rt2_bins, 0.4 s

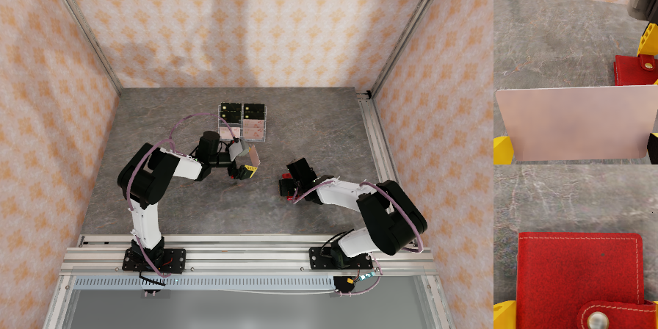R 266 -182 18, 49 6 -87, 12 -99 0, 81. L 342 -13 81, 21 -91 -36, -97 -25 6, 84. Camera -160 1 943, 49 0 -87, -1 -100 0

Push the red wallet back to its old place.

0 128 128 128 128 128 128 43 123 125 132 97 118 96 36
